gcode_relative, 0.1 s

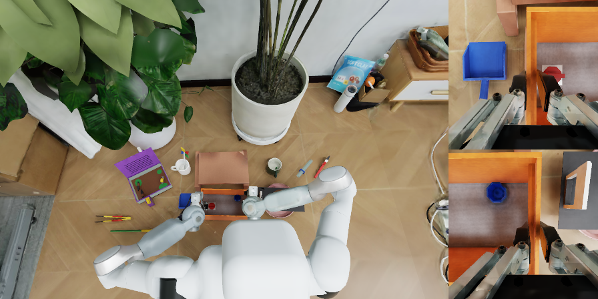R 332 -70 138, 26 -2 -97, -8 -100 0, 13. L 356 196 138, 42 -4 -90, -8 -100 0, 13. Camera 44 59 1506, 41 0 -91, -5 -100 -2

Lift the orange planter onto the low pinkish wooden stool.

T1 G91 G1 X0.3 Y0.3 Z8.7 A0.0 B0.0 C0.0 S0.0
T2 G91 G1 X0.2 Y0.3 Z9.0 A0.0 B0.0 C0.0 S0.0
